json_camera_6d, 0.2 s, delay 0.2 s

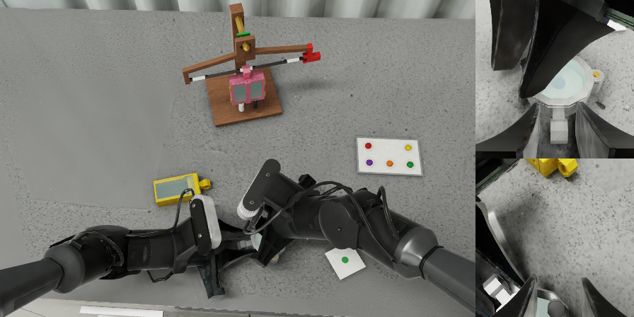R 42 96 717, -45 14 88, 53 -76 38, 30. L 6 137 716, 86 5 52, 23 85 -47, 26. Camera 715, -4 -47 -88
{"right": {"position": [0.042, 0.096, 0.717], "rotation": [-0.721, -0.640, -0.265, 0.530, -0.756, 0.383], "gripper": 0.030}, "left": {"position": [0.006, 0.137, 0.716], "rotation": [0.462, -0.521, -0.718, 0.233, 0.852, -0.469], "gripper": 0.026}}

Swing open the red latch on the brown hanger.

{"right": {"position": [0.059, 0.083, 0.678], "rotation": [-0.677, -0.684, -0.273, 0.589, -0.726, 0.355], "gripper": 0.031}, "left": {"position": [-0.004, 0.124, 0.692], "rotation": [0.443, -0.527, -0.726, 0.259, 0.850, -0.459], "gripper": 0.030}}
